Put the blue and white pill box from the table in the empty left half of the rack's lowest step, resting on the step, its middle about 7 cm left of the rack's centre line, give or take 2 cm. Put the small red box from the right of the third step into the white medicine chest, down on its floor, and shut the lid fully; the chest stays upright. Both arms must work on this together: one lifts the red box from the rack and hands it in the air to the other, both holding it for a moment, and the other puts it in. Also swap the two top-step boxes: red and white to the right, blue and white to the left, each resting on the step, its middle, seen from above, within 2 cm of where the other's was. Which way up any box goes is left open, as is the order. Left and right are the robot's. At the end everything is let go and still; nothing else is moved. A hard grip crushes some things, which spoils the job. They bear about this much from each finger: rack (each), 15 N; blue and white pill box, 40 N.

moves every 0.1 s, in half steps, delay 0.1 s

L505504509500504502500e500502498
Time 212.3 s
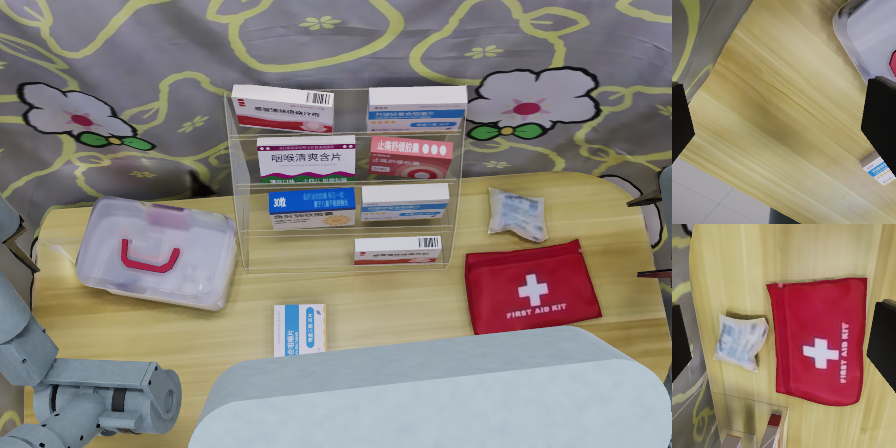C570 R603706320498598522509522403088e591698251 L401685296499600491572507569088e430679265

L520508534504516504500e502504496
L548522563505530507500e507508491
L580536581504540504500e511512487
L622554585504548502500e514514481
L661568572502552498500e516518478
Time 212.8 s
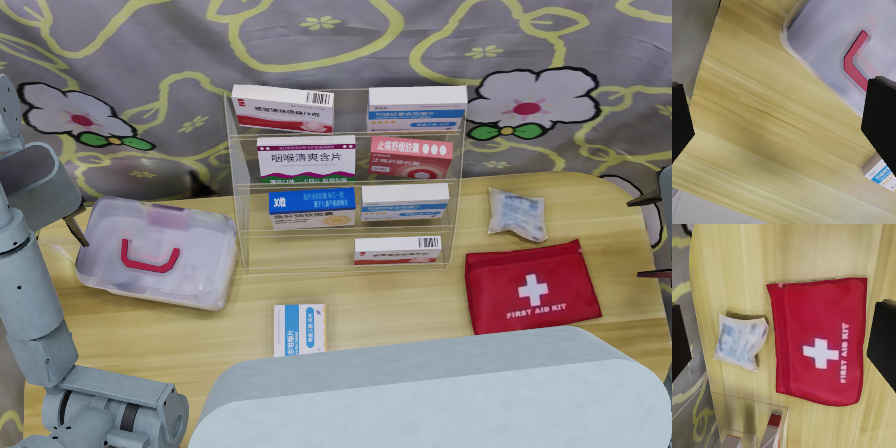C570 R603706320498598522509522403088e591698251 L415692311494600495586507550088e432682262

L691580543497552492500e521516476
L698584507493546489500e521514476
L696584475489542487500e521514476
L666572455489532489500e518512480
L626554449489524491500e514508485
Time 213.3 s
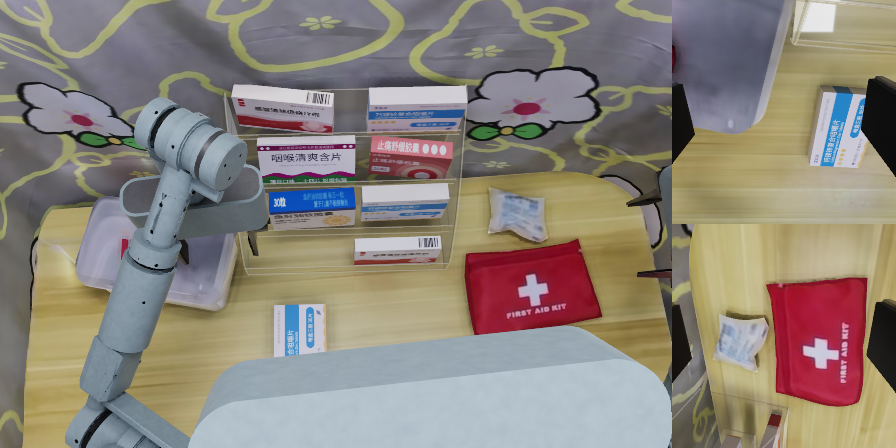C570 R603706320498598522509522403088e591698251 L465714315503600491599498511088e437686256

L572530463492514495500e507504493
L524510486e502502498
hold
L498496504
L498496504
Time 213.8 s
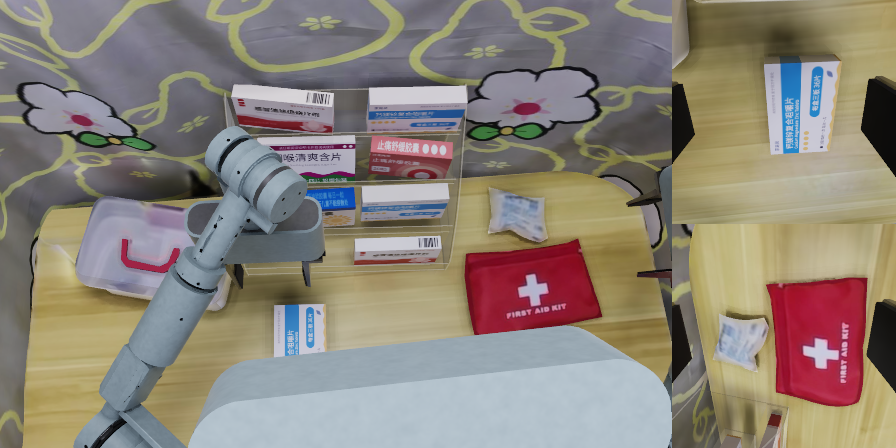C570 R603706320498598522509522403088e591698251 L479720309505599486600495502088e439687254

L498496502
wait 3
L513524489494502501500e492502501
L537584456479504504500e475506503
L540626424469500507500e464508502
L522608428473498509500e468506501
L504548466487498507500e486502502
L499508494
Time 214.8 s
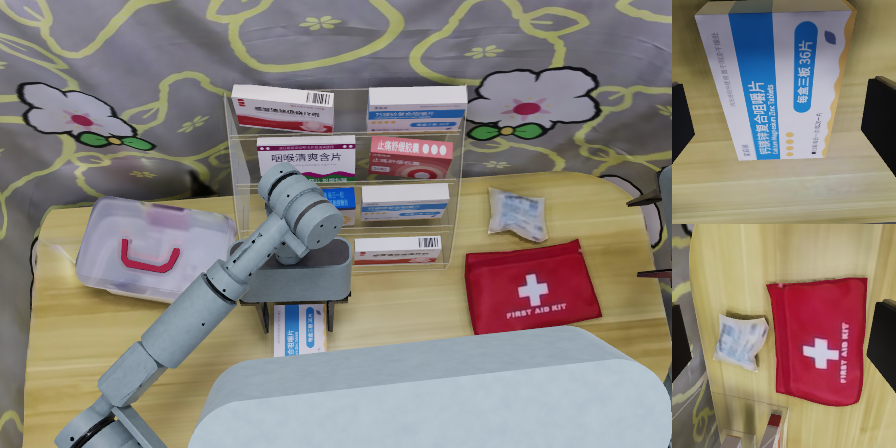C570 R603706320498598522509522403088e591698251 L486741296501595468600500503088e433688255

hold
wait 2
L502506500
L502514502
L502518500e476496514
L502520498e472494517
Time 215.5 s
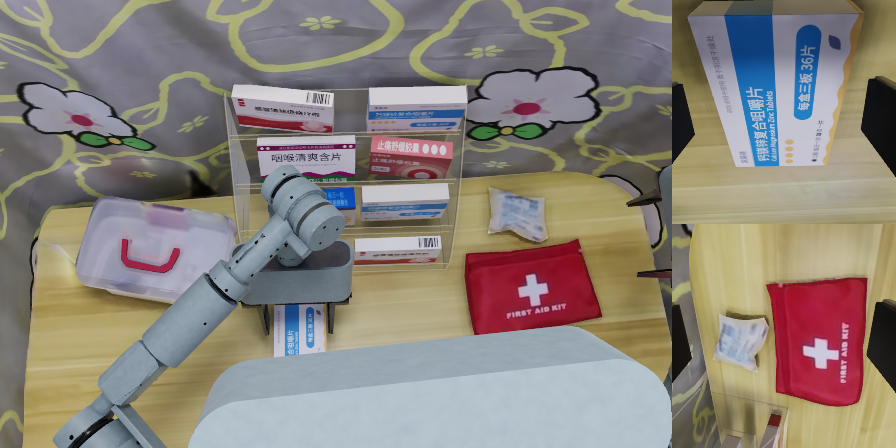C570 R603706320498598522509522403088e591698251 L487743296501595468600500503088e433688255

L496522502
L496520500
L498520498
L500522496e483500504
L500520496e483498506
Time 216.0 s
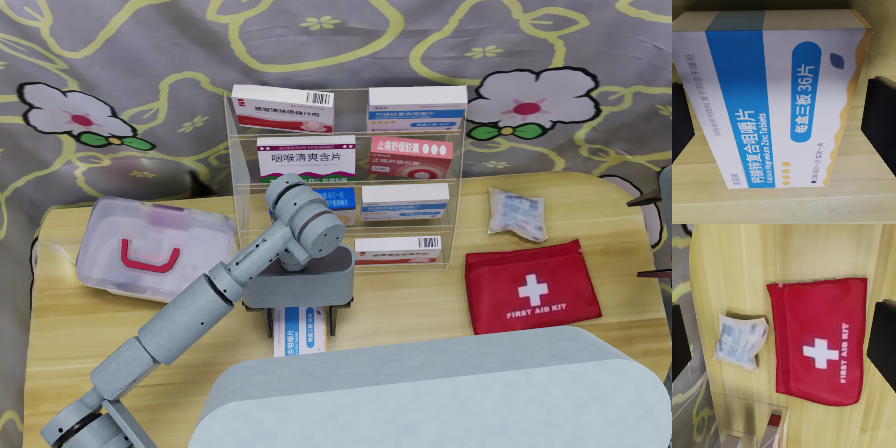C570 R603706320498598522509522403088e591698251 L488748296501595468600500503088e429687257

L496516500
L498508500500502500495
L498502500500502500495
L500500500500500500493
L500500500500500500493
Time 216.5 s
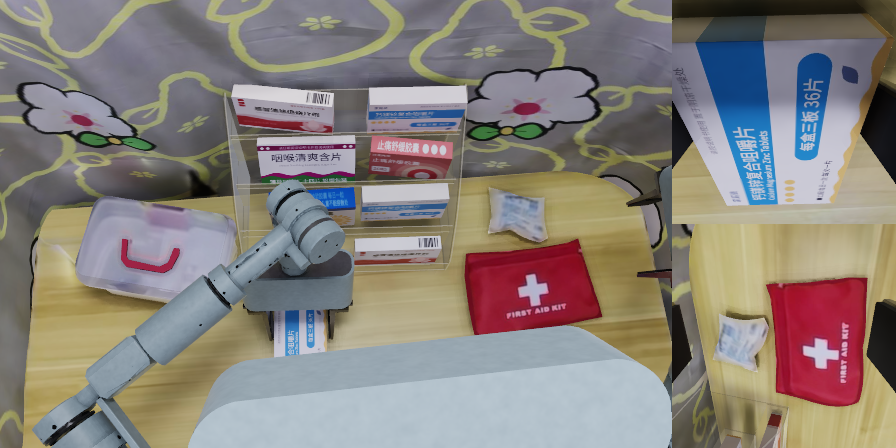C570 R603706320498598522509522403088e591698251 L487751296501595468600500503083e427687257

L500500498500500500493
L500498500500500500493
L500498500500500500493
L500500500500500500493
L500494500500500500495
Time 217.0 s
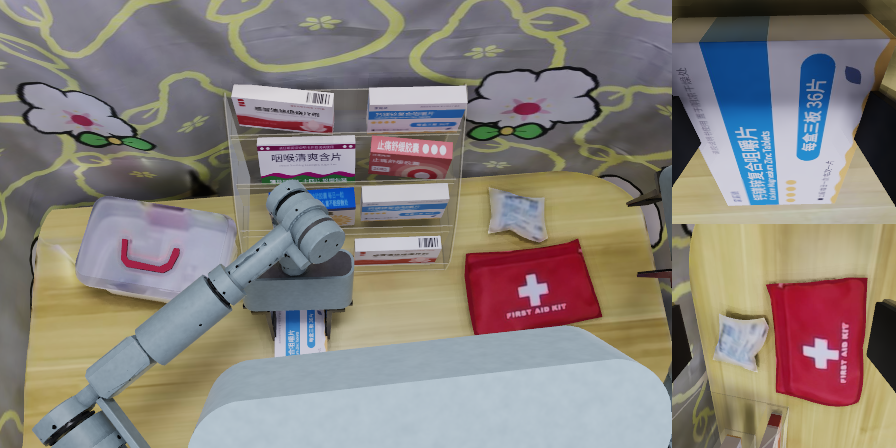C570 R603706320498598522509522403088e591698251 L487751296501595468600500503074e427687258

L500486500500500500495e491496507
L502480500500500500506e493494509
L500476502
L500476502
L500476500
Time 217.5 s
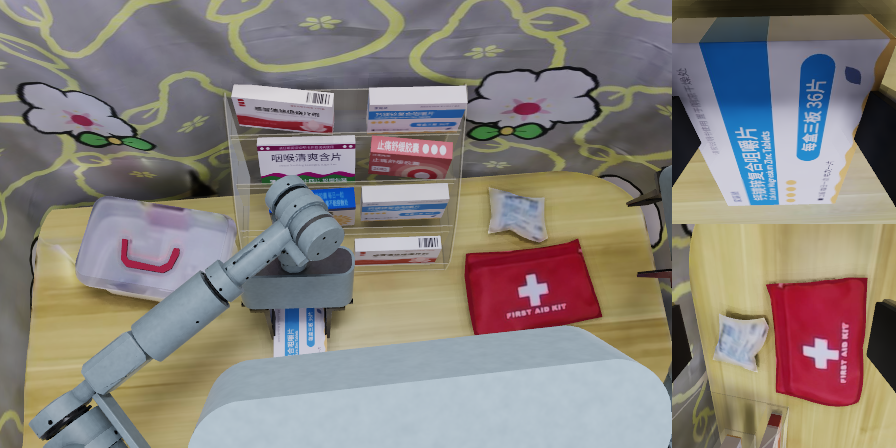C570 R603706320498598522509522403088e591698251 L487747296501595468600500502074e427686259

L502476500
L502476502
L502480502
L500482500
L500490500
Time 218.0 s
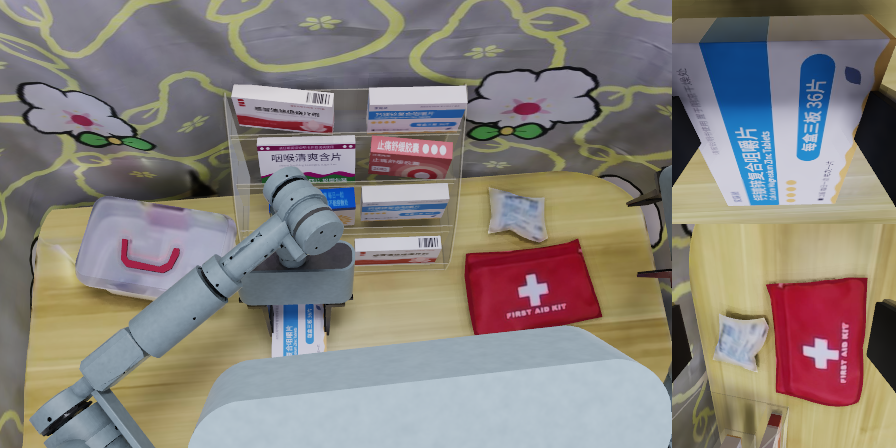C570 R603706320498598522509522403088e591698251 L487741296500595468600500502074e427686260

hold
hold
hold
L502500500502500500500e500502496
L508504501508502499500e505508487
L516506504514502498500e511516477
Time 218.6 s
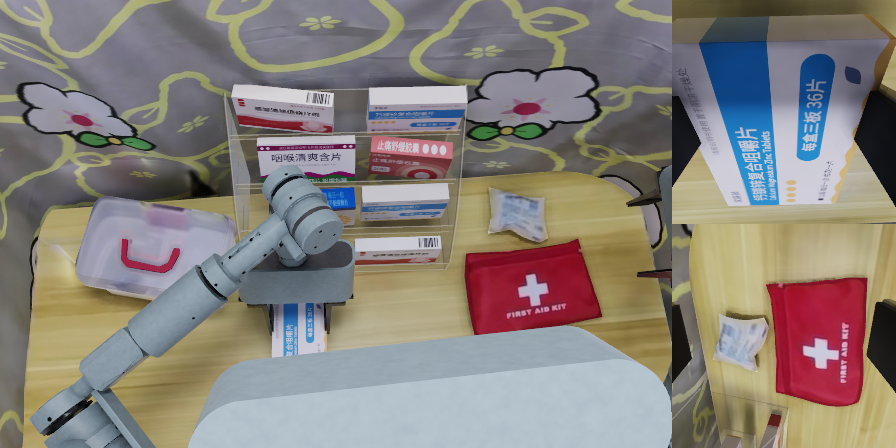C570 R603706320498598522509522403088e591698251 L487740296501595470600500502074e428686259

L522506504518502498500e516522465
L528502505524502499500e523526456
L534496506530502497500e526530444
L537486508533500493500e527532437
L537474508535498492500e530530431
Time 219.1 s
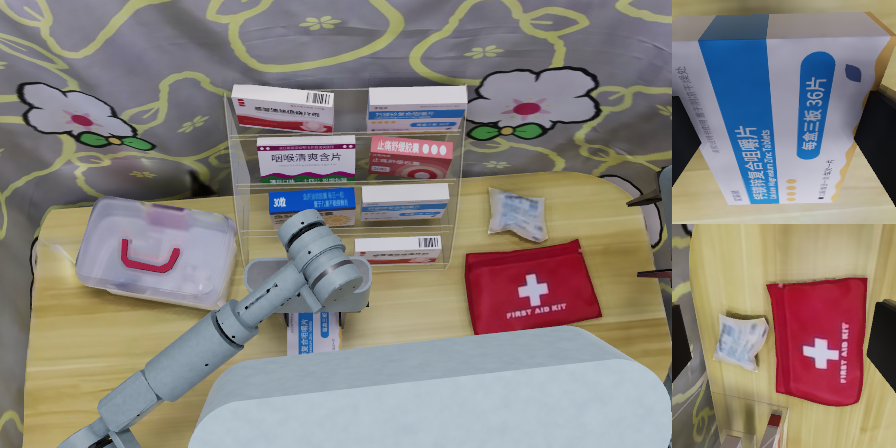C570 R603706320498598522509522403088e591698251 L493740299502600492600498501074e432692248

L533462510535496492500e532528427
L525452509535492492500e532524425
L517444508533490491500e530520425
L505440507531488491500e530516427
L497438506529486491500e526512430
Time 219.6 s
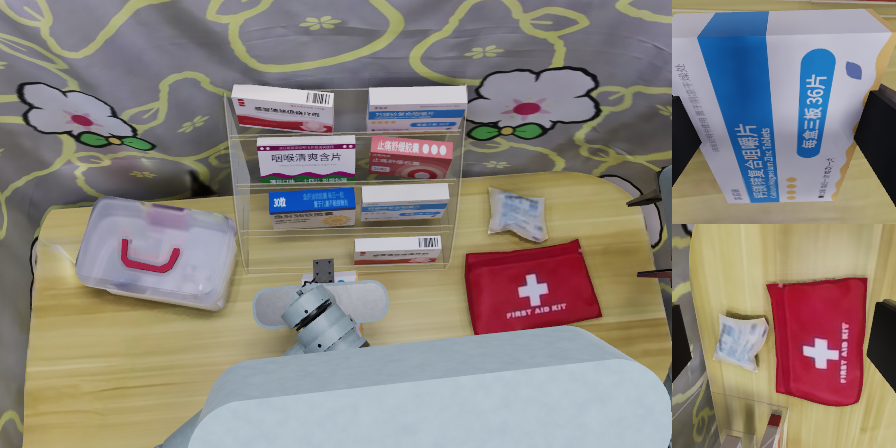C570 R603706320498598522509522403088e591698251 L499728303508596526599490506074e440698230

L487438505525484491500e525508436
L482446502521486492500e522506444
L480456500517486496500e519502454
L484468496510490497500e516500467
L490480499506494497500e508500481
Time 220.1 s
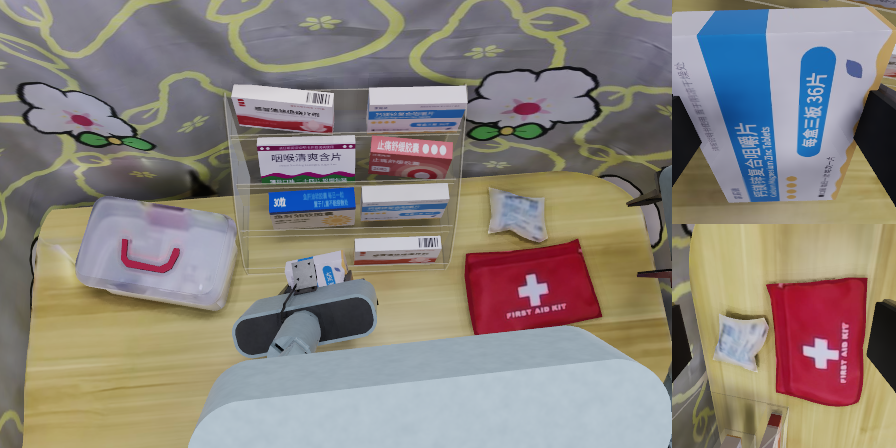C570 R603706320498598522509522403088e591698251 L495713304508588548597481517074e446700216

L496494500e503500492
hold
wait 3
L495502506502498502500e498502496
L482510520510492505500e489504487
L466518539521486508500e477510473
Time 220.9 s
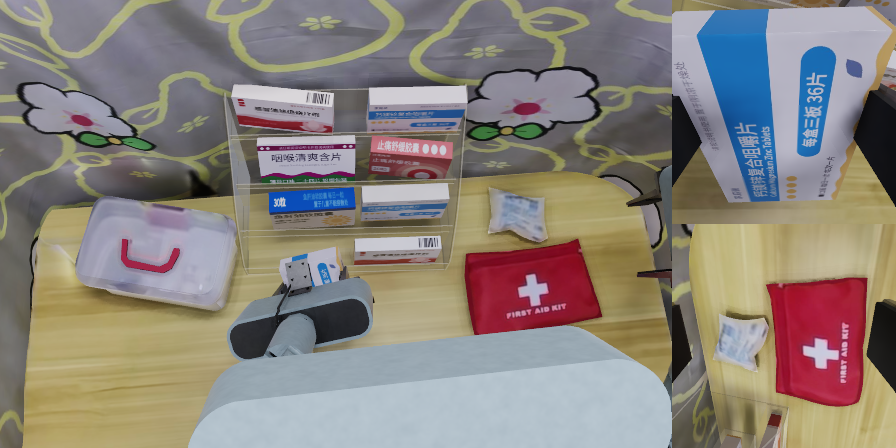C570 R603706320498598522509522403088e591698251 L494712306508586551596481518074e446700213

L451524547529482511500e466514460
L442524550535484516500e461514452
L447516549540490520500e455512447
L460510538544496521500e452510443
L479504524544506523500e450508440
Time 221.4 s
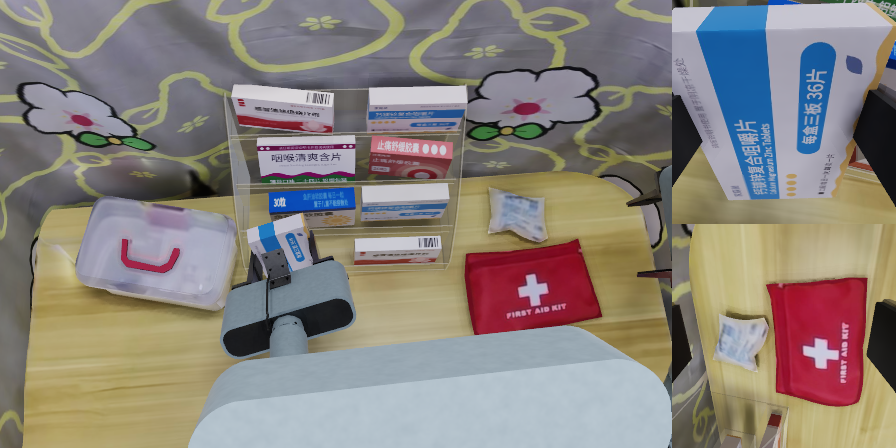C570 R603706320498598522509522403088e591698251 L481715321489560579596486524074e436703201

L501506508540516522500e452504443
L519510494532520520500e459502449
L530512485524522519500e464500456
L530514481517520514500e473498467
L520510486509512507500e484498480
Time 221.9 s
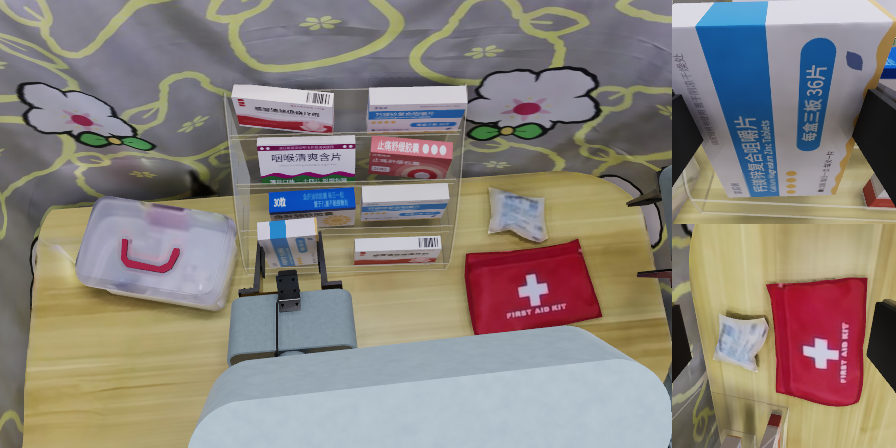C570 R603706320498598522509522403088e591698251 L486716320497533594600498504074e426704189

L507506493e495500493
hold
hold
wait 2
L499506506
L501512512
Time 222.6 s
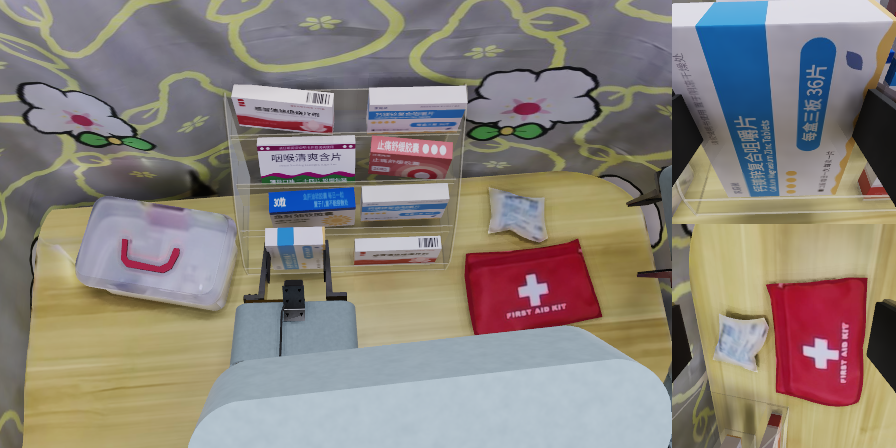C570 R603706320498598522509522403088e591698251 L487718320498533595600499502074e425704187

L502516516498500502500e523498496
L502518518e527496495
L500520514
L501522512
L501524508
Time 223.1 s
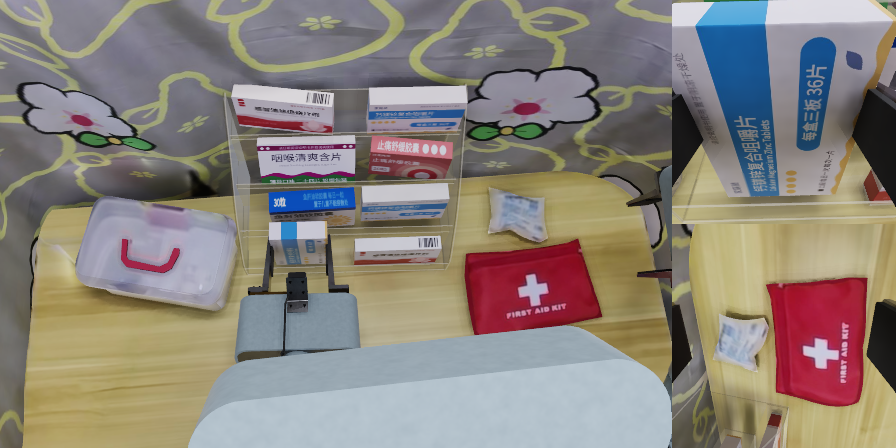C570 R603706320498598522509522403088e591698251 L488722323498534594600500502074e428704187

L500526502
L500526500
L500526502
L500524502
L498522500e504500496
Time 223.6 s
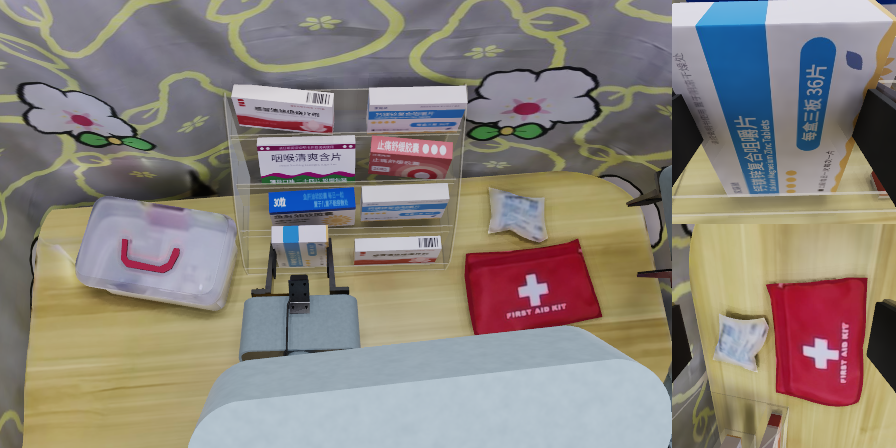C570 R603706320498598522509522403088e591698251 L488729324498533594600499503074e427704189

L500518500e505498494
L498516500
L500506500498500500514
L500500500498500500514
L500498500500500500505
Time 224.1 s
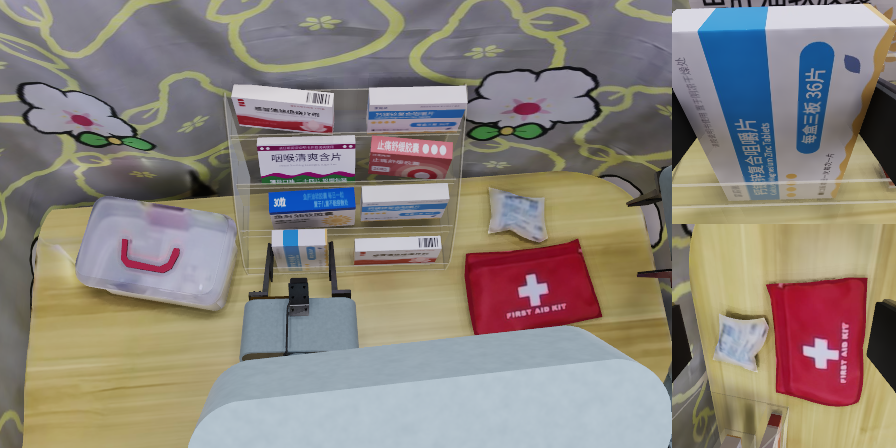C570 R603706320498598522509522403088e591698251 L487732324498534594600500502086e427704189

hold
L501496494
L501490488
L500488482
L500486480
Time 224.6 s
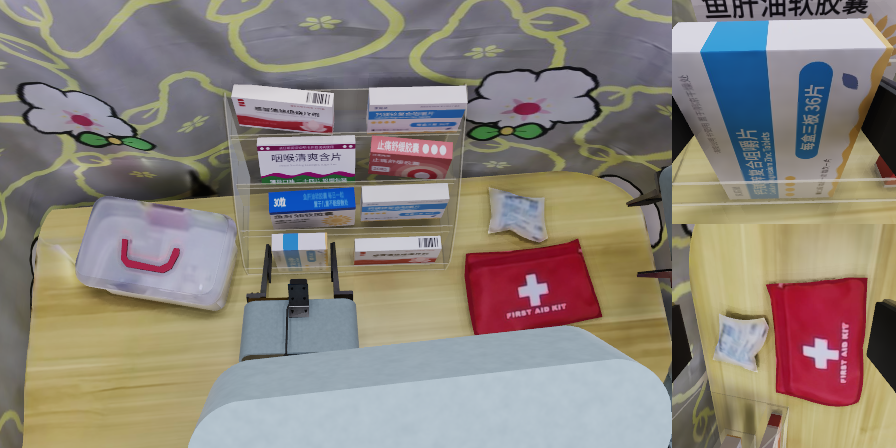C570 R603706320498598522509522403088e591698251 L488730322498534594600499503088e427703187

L502486478
L502486478
L500488480
L500486480
L502484480500500500495e511492469
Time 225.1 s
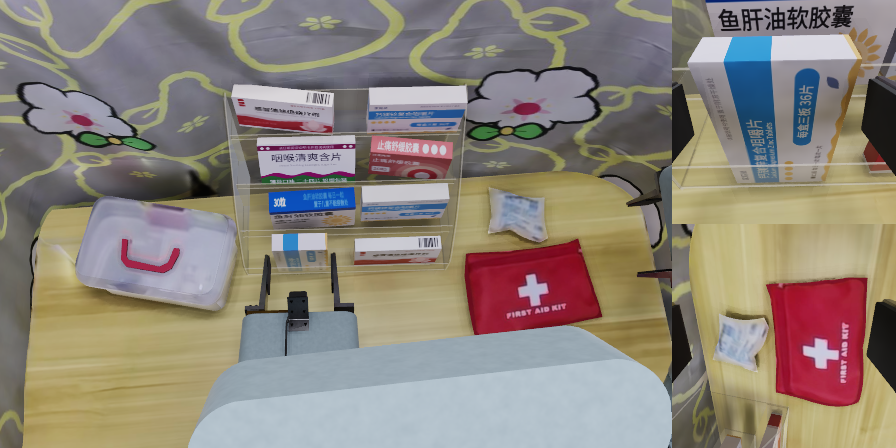C570 R603706320498598522509522403088e591698251 L488727317498534594600499503088e427703182

L500484480500500500495e514492467
L500482480500500500493
L500482482500500500493
L501484486500500500493
L501486488500500500493
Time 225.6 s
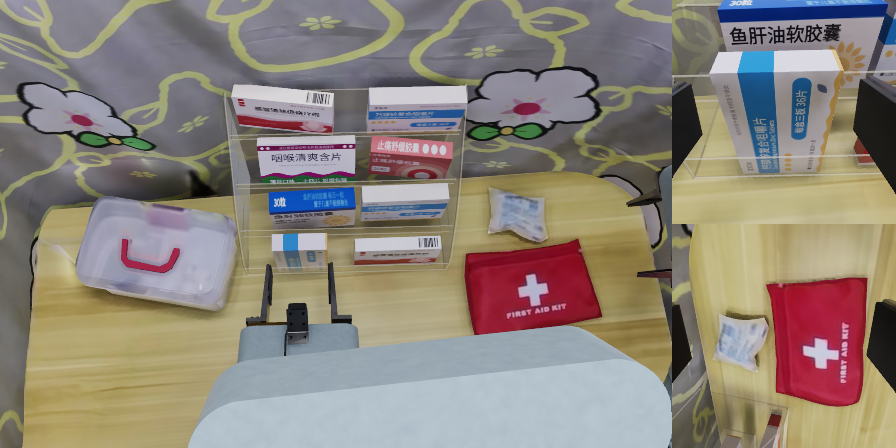C570 R603706320498598522509522403088e591698251 L488722313498534594600500503078e428701176

L501492492500500500493e510494483
L500498496500500500493e509496487
L498500498498500500493
L500500500500500500493
L500500500500500500493
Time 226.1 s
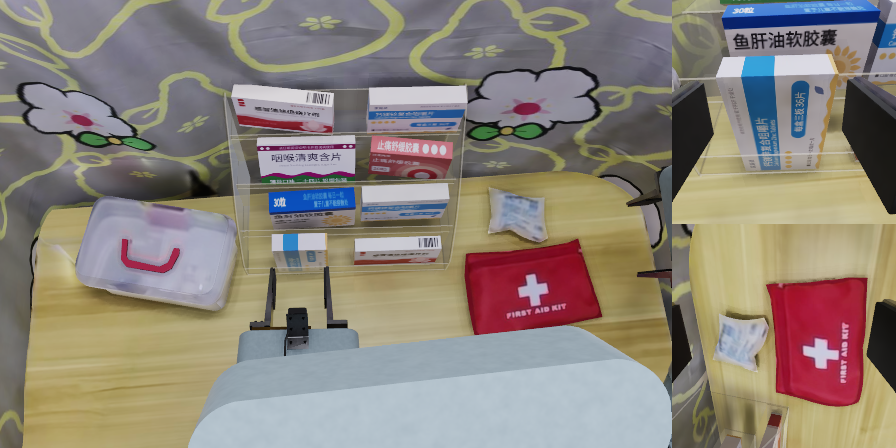C570 R603706320498598522509522403088e591698251 L488721311498534594600500502066e429700174

L500500500500500500495
hold
hold
hold
L483508492499498508500e503496488
L445528466495492532500e513484457
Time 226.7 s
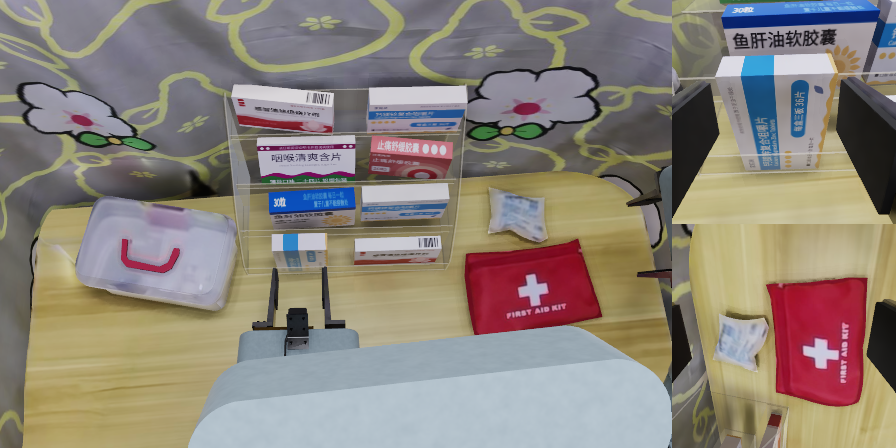C570 R603706320498598522509522403088e591698251 L487721311497534594600501502062e430699172

L409548434490486557500e522468426
L397550413485486569500e526458410
L411542410483492565500e523456418
L441528433487494543500e514468443
L477512471494498515500e506486479
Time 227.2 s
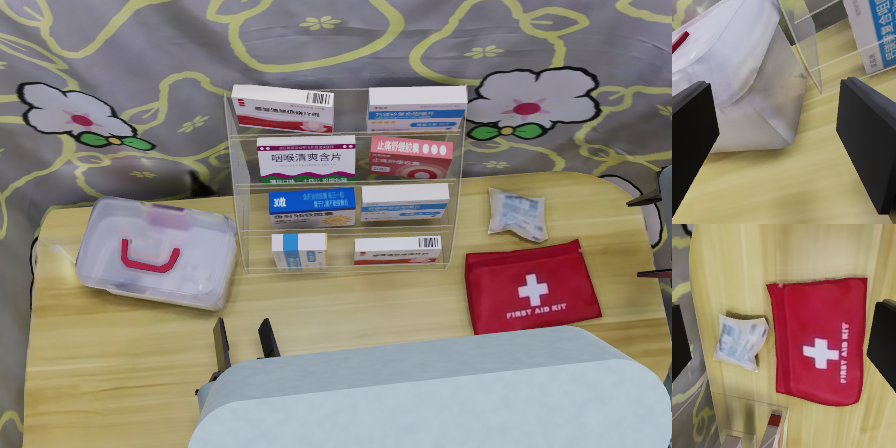C570 R603706320498598522509522403088e591698251 L465731293471535589586551508061e434692156

L497502494
hold
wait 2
L483498504501502512500e498500500
L436496511501508544500e481500494
L387492518500514578500e459500490
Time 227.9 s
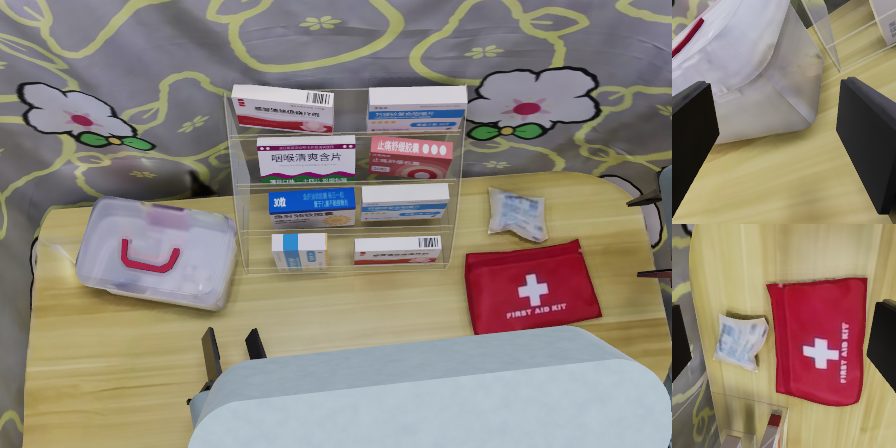C570 R603706320498598522509522403088e591698251 L460731292468532589579561507061e434690153

L363488520497516600500e447498488
L366486516495516606500e445498488
L392488511492512590500e453496491
L433492505496506556500e470498495
L474496501500502522500e488498499
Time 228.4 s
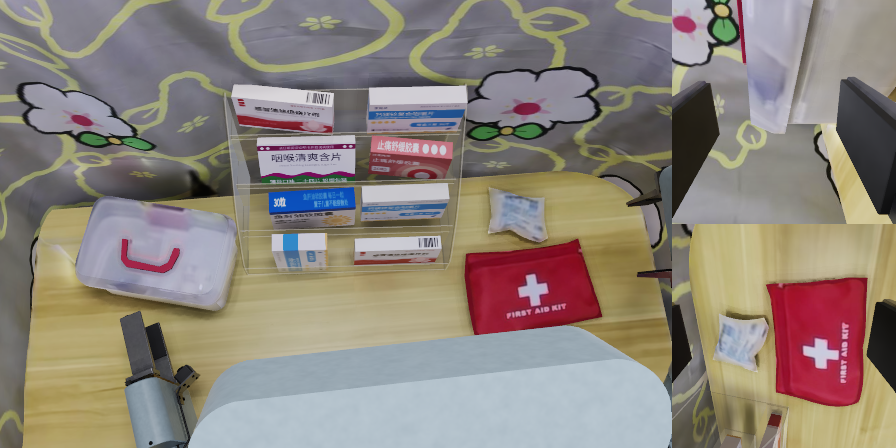C570 R603706320498598522509522403088e591698251 L428728296465505594503600496061e422690150

L496500500
hold
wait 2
L501500508
L502500514
L504498521500502500500
